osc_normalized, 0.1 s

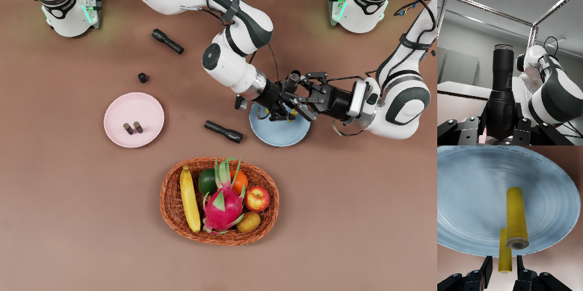R 400 249 65, 12 70 -71, -98 18 0, 36. L 426 201 274, -24 -94 26, -94 29 18, 38. Camera 856 33 1050, -33 -2 -94, 0 100 -2

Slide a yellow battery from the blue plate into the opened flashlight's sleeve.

[0.000, 0.000, 0.000, 0.000, 0.000, 0.000, 0.19, 0.000, 0.000, 0.000, 0.000, 0.000, 0.000, 1.00]
